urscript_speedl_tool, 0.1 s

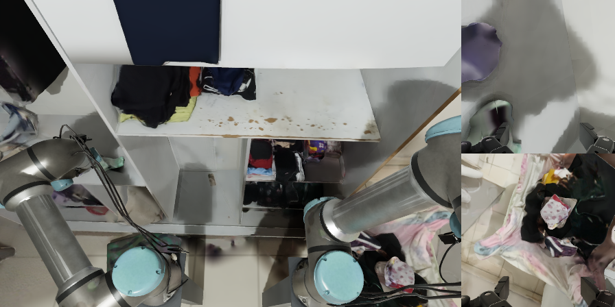R 766 935 238, 9 98 17, -93 15 -34, 88. L -720 1181 733, 22 74 64, 24 -68 70, 88. Camera 842, 0 86 51, 100 0 0

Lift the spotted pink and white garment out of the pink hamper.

speedl(in_tool([0.082, -0.017, 0.159, -0.05, 0.11, 0.38]), a=5) # right
rq_move(0) # right
speedl(in_tool([0.000, 0.000, 0.000, 0.00, 0.00, 0.00]), a=5) # left
rq_move(0) # left
